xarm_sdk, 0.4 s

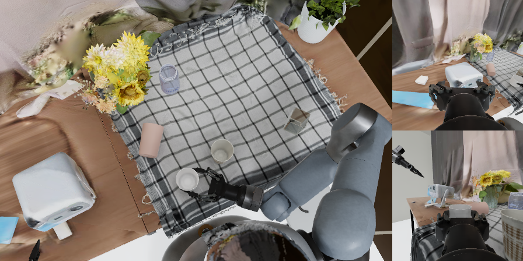R 298 2 74, 64 77 -2, 77 -64 -1, 67. L 295 456 261, 75 -31 -58, -37 -93 3, 103. Camera 113 48 1184, 28 -12 -95, -40 -92 0
right.set_servo_cartesian([298.3, 2.4, 73.7, -151.5, -88.6, 21.8])
right.set_gripper_position(553)
left.set_servo_cartesian([294.6, 456.3, 261.3, 177.3, -54.2, -19.4])
left.set_gripper_position(850)

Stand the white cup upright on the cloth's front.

right.set_servo_cartesian([301.6, 2.0, 50.3, -153.2, -89.6, 23.1])
right.set_gripper_position(212)
left.set_servo_cartesian([294.6, 456.3, 261.2, 177.4, -54.3, -19.5])
left.set_gripper_position(849)
